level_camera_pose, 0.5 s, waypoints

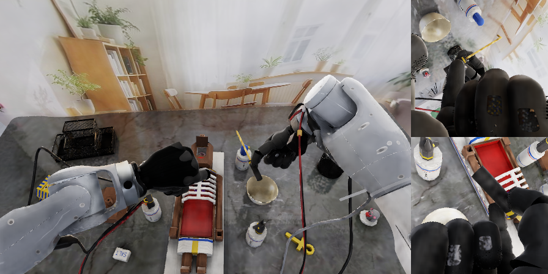R 123 530 365, -93 28 -25, -26 -96 -11, 12, tips -6 -141 211, 2 -151 192, -6 -114 116, 1 -118 100, 4 -112 83. L -30 485 294, 33 93 14, 73 -34 59, 33, tips -18 146 197, -8 180 189, -14 134 98, -5 130 90, 3 129 80. Camera 714, 0 75 66, 100 0 0
R531632341407528475474404489012t500500500i500500500m500500500r500500500l500500500 L492621323533593514573466559033t500500500i500500500m500500500r500500500l500500500

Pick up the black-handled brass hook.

R514633332402486486513401507000 L488619311533587536587457524034
